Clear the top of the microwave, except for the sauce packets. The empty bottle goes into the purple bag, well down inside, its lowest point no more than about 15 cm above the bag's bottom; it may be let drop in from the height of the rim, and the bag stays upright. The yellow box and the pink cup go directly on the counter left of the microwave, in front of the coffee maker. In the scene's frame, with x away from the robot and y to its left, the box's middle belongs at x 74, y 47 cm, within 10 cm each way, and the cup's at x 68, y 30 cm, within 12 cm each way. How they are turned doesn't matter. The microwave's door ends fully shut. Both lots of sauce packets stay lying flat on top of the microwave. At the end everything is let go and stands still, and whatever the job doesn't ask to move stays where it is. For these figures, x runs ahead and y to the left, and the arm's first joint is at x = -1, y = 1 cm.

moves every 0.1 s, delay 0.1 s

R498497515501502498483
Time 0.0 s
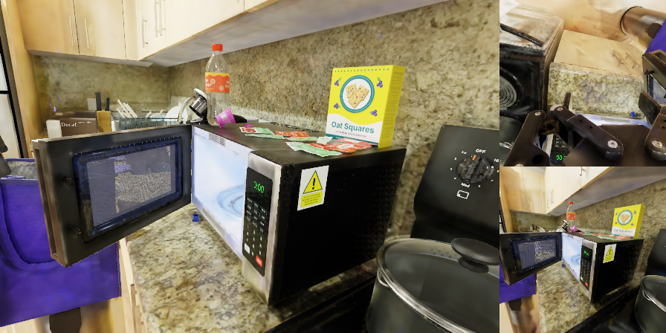C516 R438523315517596521431497572088e328453232

R496495529502503496483
R495495537502504496486
R496496534502504496479
R497494534503504496483
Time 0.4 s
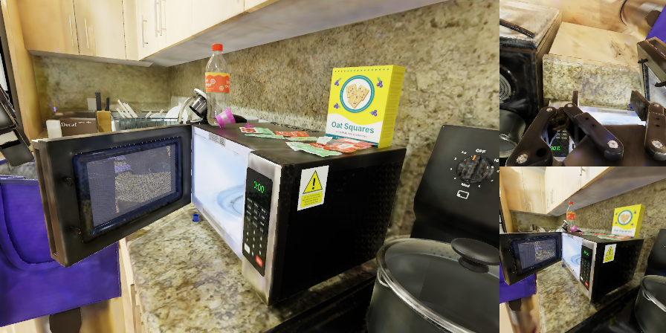C516 R437521326523595523434498575070e329452233

R495493535502504496487
R496494534502503496479
R497494535502504496483
R496495534503504496483
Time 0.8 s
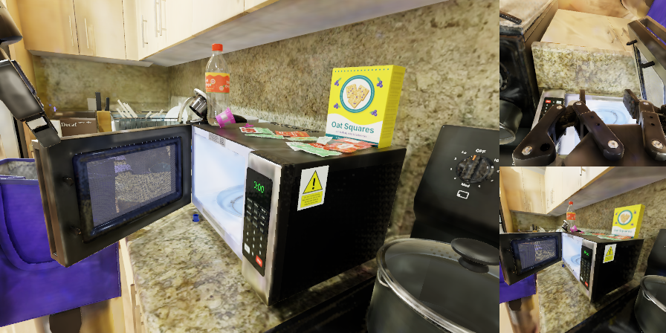C516 R435518340530592524438499579051e331449238

R495495534502504496474
R495494534502504496483
R494495533502504496485
R492497533502503496483
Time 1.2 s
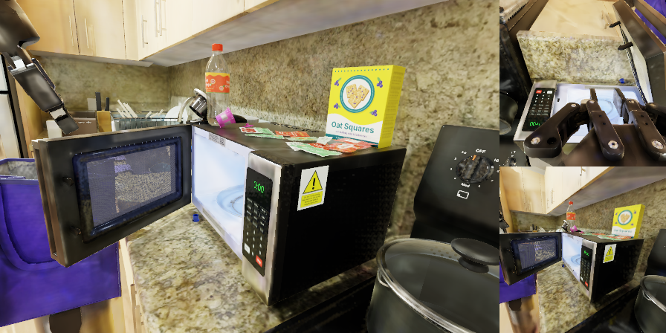C516 R432515356537589526443499582021e333446245

R489498532502503496489
R488498531502504496492
R486499530501504496495
R484501529501503496495
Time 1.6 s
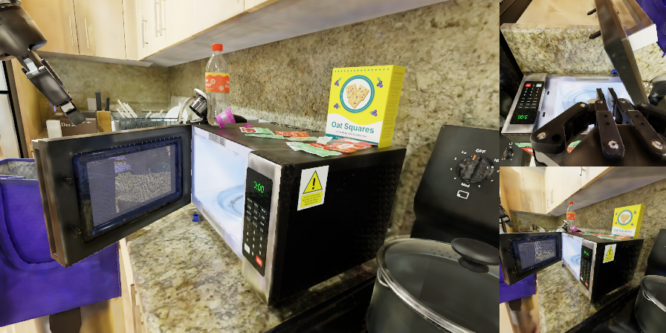C516 R426515368543586527447500585009e333444251

R482501529502503497500
R482502527502503497500
R481503527501503497500
R481504528501502497500
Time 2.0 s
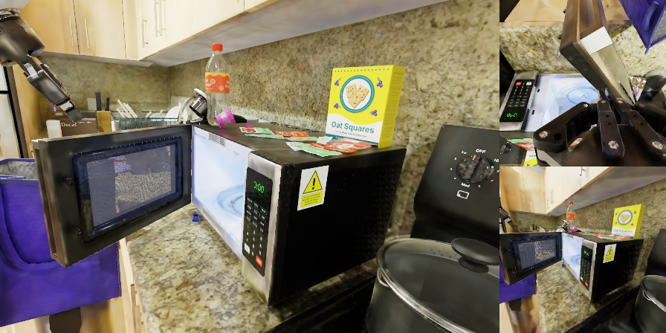C516 R419516378547584527450500587006e332443256

R486510522501502497490
R491515515
R493516511501501498500
R497508507
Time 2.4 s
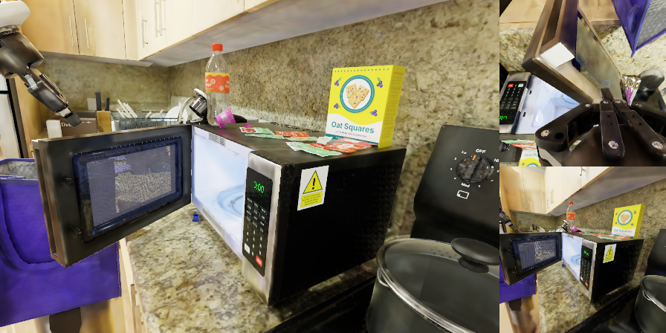C516 R412520386550582527452500588000e332443262

R500507502
R501510501
R500512502
R500509502
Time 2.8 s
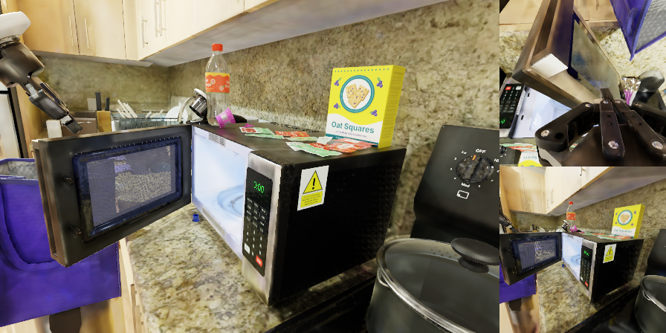C516 R412525387551582527452500588000e332443264

R500507501
R500507501
R500508501
R501507502
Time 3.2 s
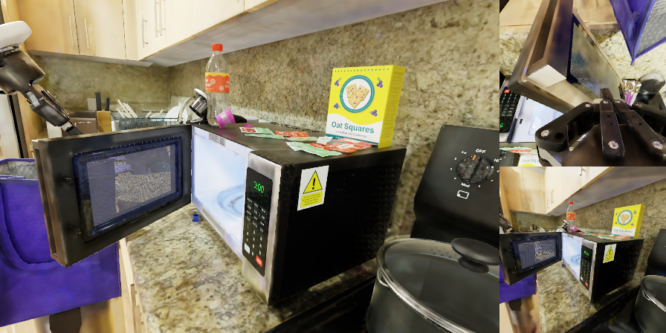C516 R412527387551582527452500588000e332442265

R500504502
R500502501
hold
hold
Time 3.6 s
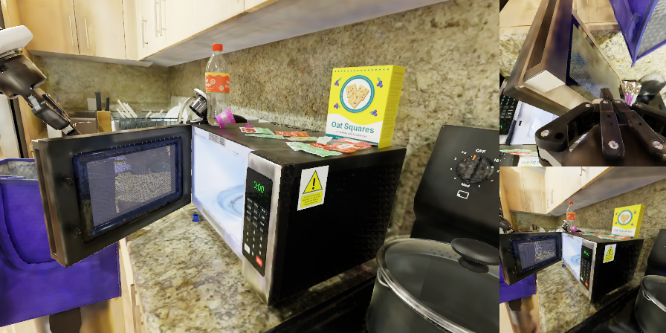C516 R412528387551582527452500588000e333442266

R511505493
R522510485
R531511480
R530507483
R531503484
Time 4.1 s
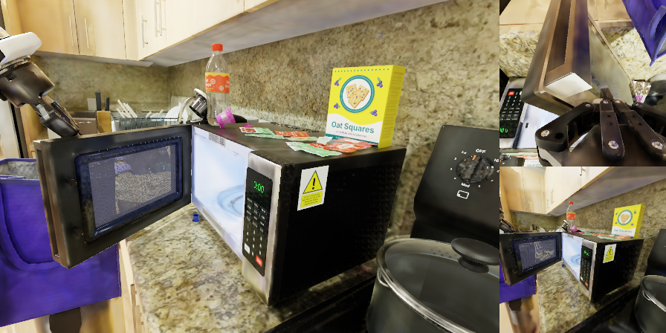C516 R422532380551582527453500588000e335441266

R532501485
R531501486
R532500488
R534500489
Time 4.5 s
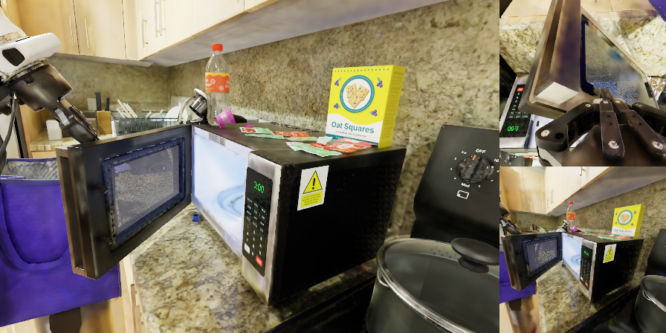C516 R434532375551582527453500588000e338440268

R534500490
R534500493
R534500495
R535500496
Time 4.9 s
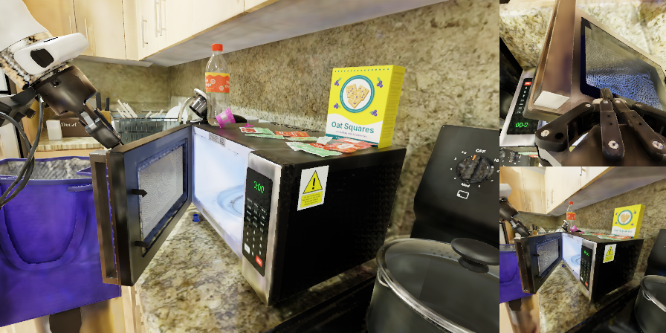C516 R450532370551582527453500588000e347438271

R536500498
R536500500
R536500501
R536500502
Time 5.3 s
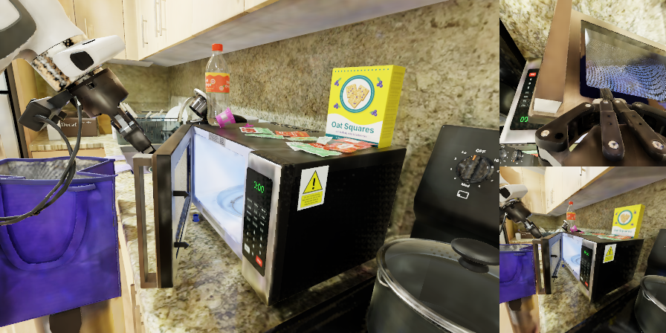C516 R462532369551582527453500588000e356437275

R535499504
R535499506
R534500507501498499500
R529500507501497498500
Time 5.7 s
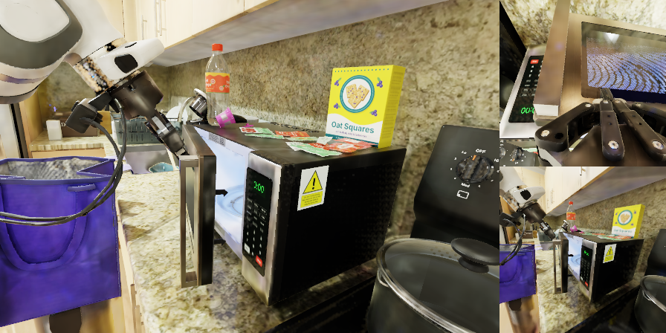C516 R478532371551581528452500588000e369437279

R521500506501497497500
R517500505501498498500
R515500505
R514500504500499499500
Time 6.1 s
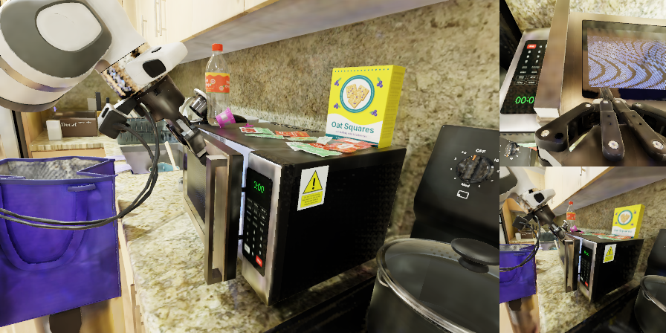C516 R486532374552580531449500586000e377438280

R511500504
R508500502
R507500502501499500500
R507500502
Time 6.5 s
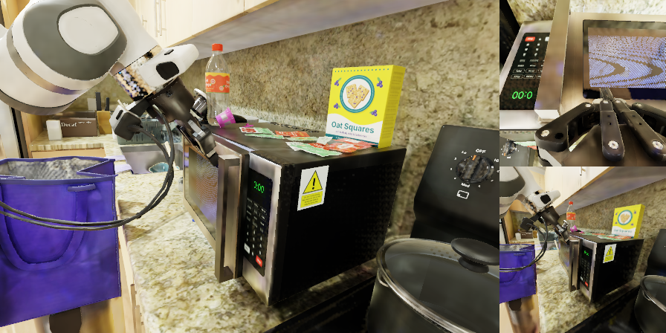C516 R489532375553579531448500586000e381439281

R506500503
R505500504
R506500504
R504501502
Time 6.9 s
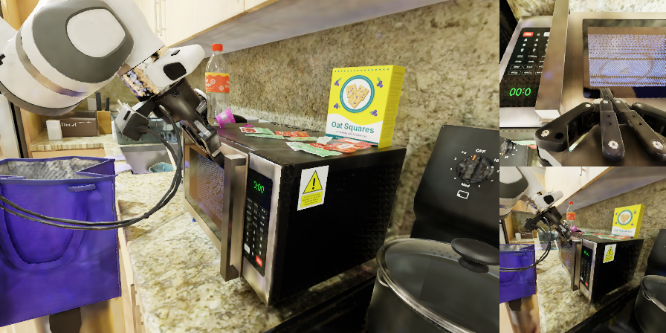C516 R491532376552579532448500585000e382439281

R503500502
R500500500
R500500500
R495500497
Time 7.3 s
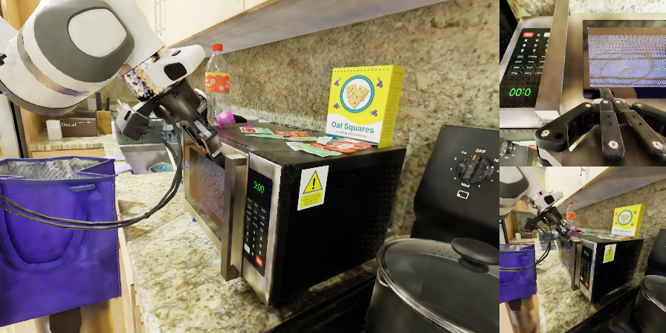C516 R491532375552579532448500585000e382439281

R496500497
R497500498e496499499
hold
hold
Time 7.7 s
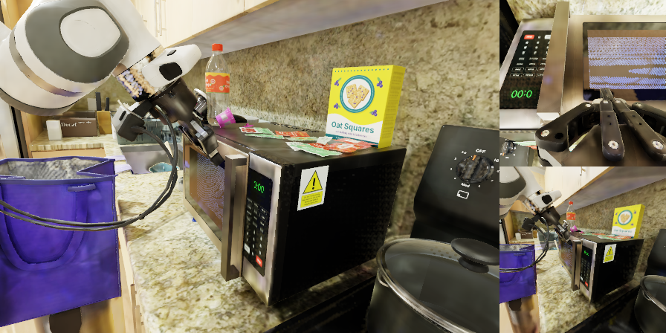C516 R490532375552579532448500585000e381439281

hold
R492482497500500500514
R484464493500500500512
R477453505500497499519
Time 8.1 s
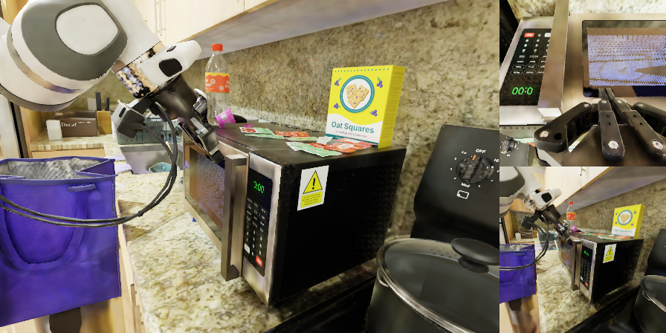C516 R489528374553578533448499585008e378438280

R476457521500494499510
R486465535502493499517
R491465537502493499509
R488465540502492499516
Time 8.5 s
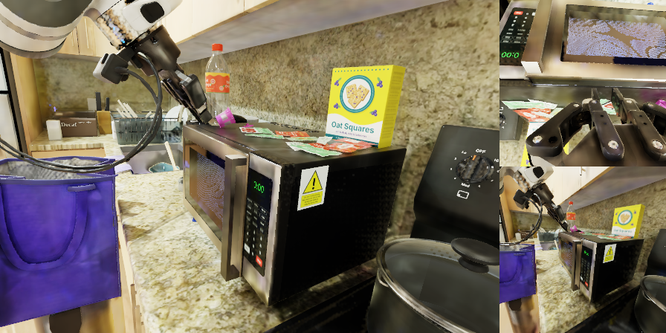C516 R480508386552576539440500580031e368437279

R487465541501492499509
R488465540502492498515
R489465540502492498508
R488466540502492498514
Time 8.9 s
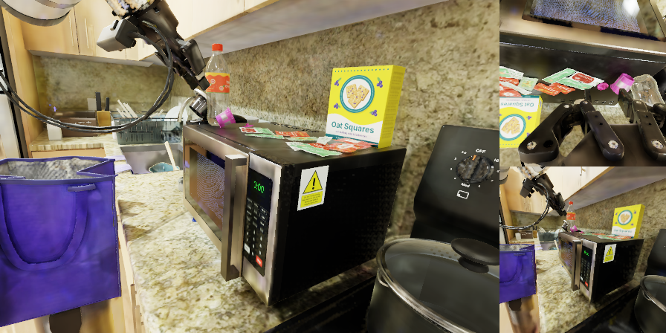C516 R474493403549573548431499572048e370437281

R488465540501493499509
R488464540501492499514
R489465540501492498508
R491469536502493498511
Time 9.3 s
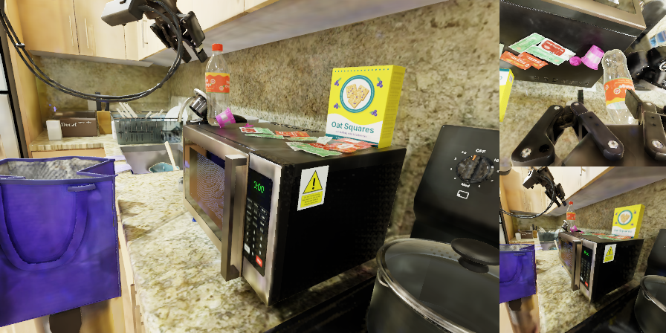C516 R469480417546571554424500565062e375438284

R491473532501494499506
R492476527501495499511
R493477525501496499506
R496488514500498499505
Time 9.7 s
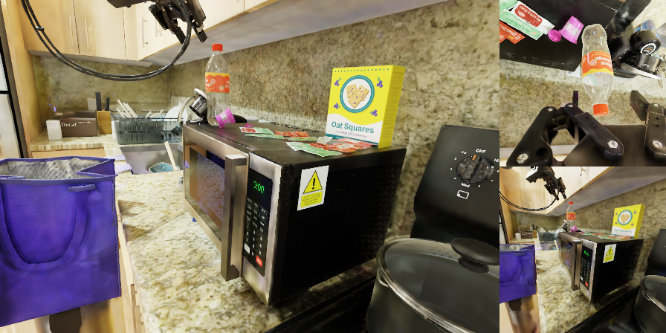C516 R466468430542568559419500558073e380440289

R499498504
hold
hold
hold
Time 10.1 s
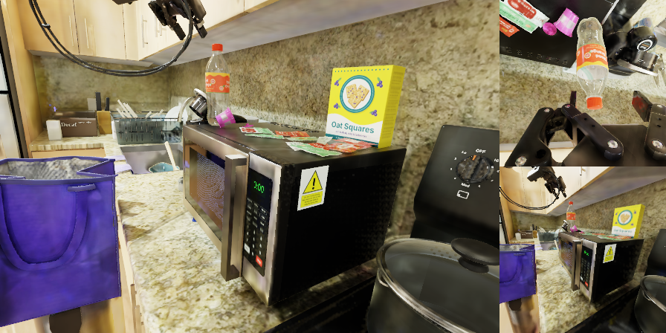C516 R465467432542569560418500557075e383442291

hold
R509503511500500500495
R519506522500500500495
R524508528
R515504516
R508499511
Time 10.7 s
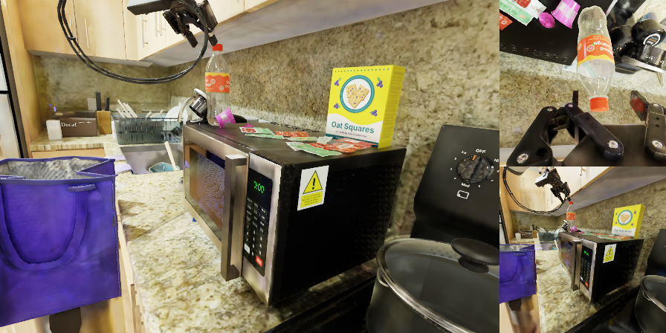C516 R472470440542568560418500557070e391446297

R507499511
R512504515
R509504510
R505500507500500500492
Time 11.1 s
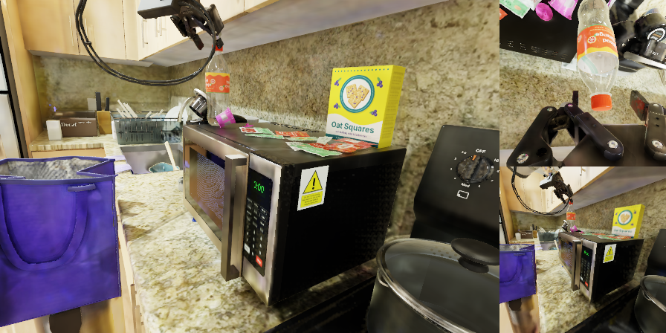C516 R475471445542568560418500557070e395450301

R503498506500501500492
R506502507500500500494
R507503508
R506501506
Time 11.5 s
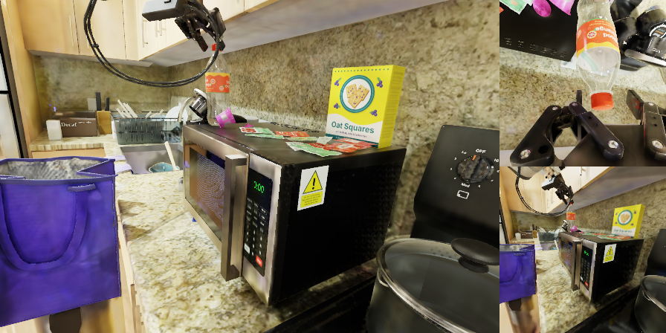C516 R476471447542568560418500557062e397452304

R504500507
R504501506
R503500504500500500460
R502500501500501500460
